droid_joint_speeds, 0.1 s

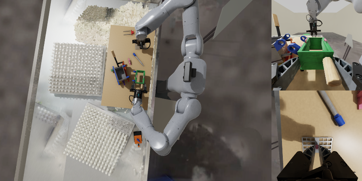R joints 57 -38 -77 -113 36 19 54, 338 -294 96, -1 0 -100, 99 14 -1, 6. L joints 154 37 -114 -111 -78 -35 -34, 317 30 142, 0 -97 -26, -100 0 0, 70. Camera 334 175 1167, 1 -7 -100, -99 -10 0

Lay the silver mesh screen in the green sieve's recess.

[0.21, -0.03, 0.03, -0.01, 0.05, 0.00, 0.21, 1.00, 0.00, 0.00, 0.00, 0.00, 0.00, 0.00, 0.00, 0.65]
